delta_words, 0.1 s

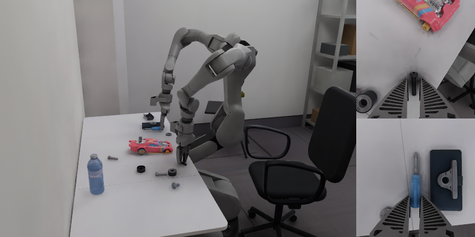R -112 804 2029, -14 99 -2, -10 0 99, 24. L 21 811 1562, -9 99 9, 69 0 73, 29. Camera 829, 0 34 94, 100 0 0

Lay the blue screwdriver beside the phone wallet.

R near 1 tipaway 0 open 13 L right 0 tipaway 0 close 29
